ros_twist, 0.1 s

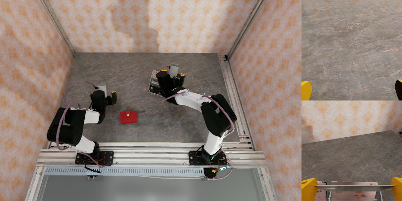R 442 -128 175, 90 -31 -31, -31 -95 4, 84. L 372 289 64, 88 9 -47, 8 -100 -3, 93. Camera -165 1 938, 49 0 -87, 1 -100 0

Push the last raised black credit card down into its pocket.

right_twist: {linear: {x: -0.001, y: 0.009, z: -0.007}, angular: {x: 0.22, y: 0.59, z: 0.02}}
right_gripper: {position: 0.082}
left_twist: {linear: {x: 0.000, y: 0.000, z: 0.000}, angular: {x: 0.00, y: 0.00, z: 0.00}}
left_gripper: {position: 0.093}
